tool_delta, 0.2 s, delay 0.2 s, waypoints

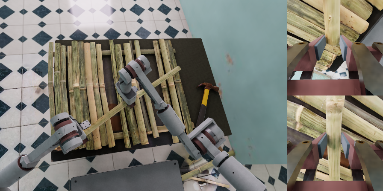R 60 798 279, 10 99 8, 64 0 -77, 28. L -128 803 119, 3 100 2, 64 0 -77, 29. Camera 873, 16 92 36, 98 -17 0

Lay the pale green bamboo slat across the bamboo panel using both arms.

R461532501496499535472 L473455502499498536471
